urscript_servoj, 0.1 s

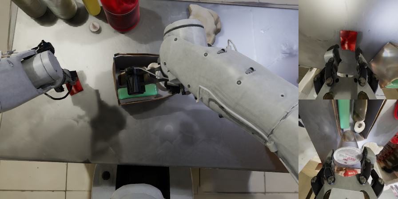R joints -126 89 123 -89 20 -43 39, 423 -67 236, 1 3 -100, 99 16 1, 82. L joints 148 61 -114 -92 -84 31 -18, 431 285 65, 8 4 -100, 43 -90 0, 45. Camera 299 2 861, 9 -2 -100, 2 -100 2
servoj([-2.1943, 1.5496, 2.1479, -1.5500, 0.3465, -0.7585, 0.6883]) # right
rq_move(81) # right
servoj([2.5860, 1.0596, -1.9892, -1.6071, -1.4673, 0.5456, -0.3106]) # left
rq_move(159) # left

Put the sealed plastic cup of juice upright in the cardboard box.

servoj([-2.1993, 1.5489, 2.1476, -1.5428, 0.3433, -0.7611, 0.6848]) # right
rq_move(169) # right
rq_move(157) # left
